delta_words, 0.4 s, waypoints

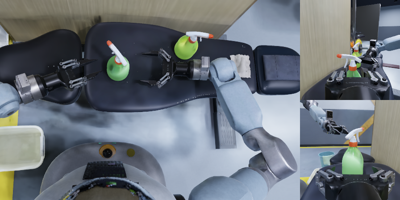R 117 903 301, -98 20 6, 6 0 100, 103. L -37 821 270, 88 16 44, 44 0 -90, 39. Camera 986, 16 97 19, 99 -16 0

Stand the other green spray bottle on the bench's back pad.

done
